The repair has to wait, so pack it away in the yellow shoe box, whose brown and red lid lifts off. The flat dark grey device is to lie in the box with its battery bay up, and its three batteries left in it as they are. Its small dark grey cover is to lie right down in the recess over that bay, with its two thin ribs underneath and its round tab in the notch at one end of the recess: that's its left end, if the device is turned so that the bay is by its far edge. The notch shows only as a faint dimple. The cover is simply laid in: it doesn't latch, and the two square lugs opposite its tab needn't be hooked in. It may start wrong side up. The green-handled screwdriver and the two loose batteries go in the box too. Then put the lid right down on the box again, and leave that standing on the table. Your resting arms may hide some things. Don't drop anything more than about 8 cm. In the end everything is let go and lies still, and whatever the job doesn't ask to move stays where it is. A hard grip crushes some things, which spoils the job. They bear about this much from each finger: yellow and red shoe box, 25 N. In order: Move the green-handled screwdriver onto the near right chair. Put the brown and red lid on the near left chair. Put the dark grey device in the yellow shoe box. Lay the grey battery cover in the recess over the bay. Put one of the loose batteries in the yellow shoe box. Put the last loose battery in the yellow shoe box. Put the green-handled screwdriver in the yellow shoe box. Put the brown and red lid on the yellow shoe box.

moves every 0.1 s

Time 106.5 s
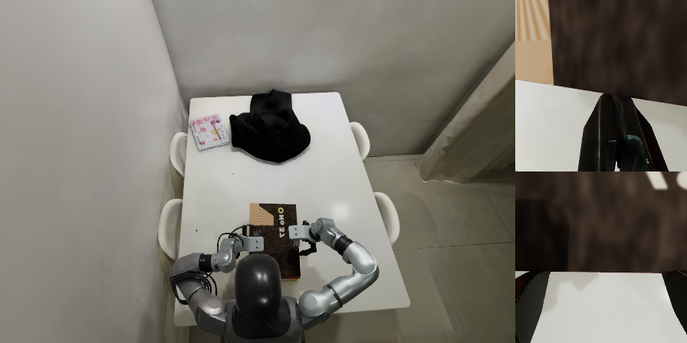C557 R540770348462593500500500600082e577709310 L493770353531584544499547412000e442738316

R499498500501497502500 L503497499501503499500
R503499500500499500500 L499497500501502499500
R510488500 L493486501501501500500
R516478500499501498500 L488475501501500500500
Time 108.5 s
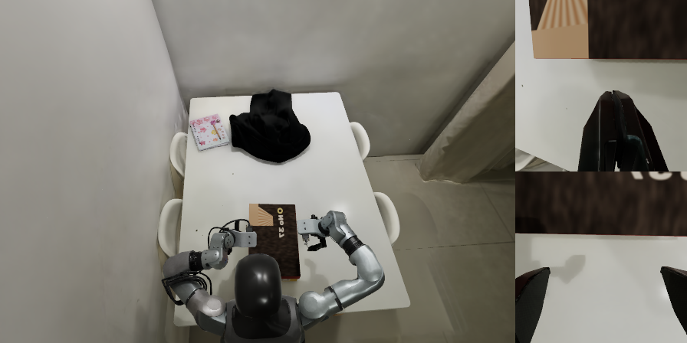C557 R546757348462593499499501600082e578705305 L487757353532584544498547412000e437730315

hold
hold
hold
hold
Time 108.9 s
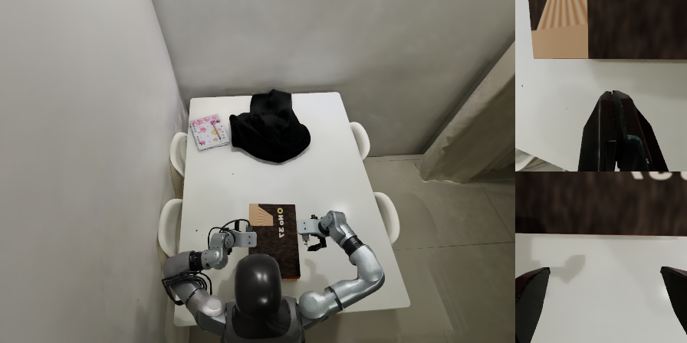C557 R546757348462593499499501600082e578705305 L487758353532584544498547412000e437730315

hold
hold
hold
hold
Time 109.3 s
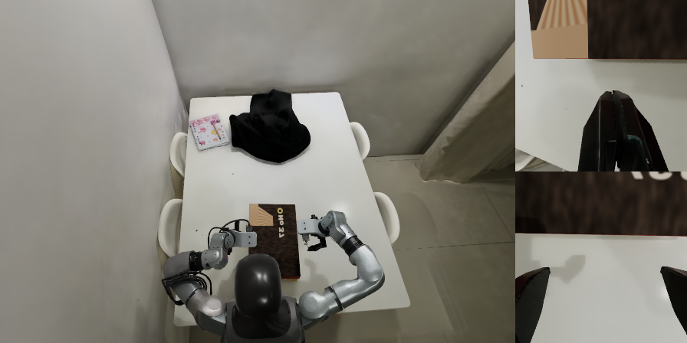C557 R546757348462593499499501600082e578705305 L487758353532584544498547412000e437730315

done
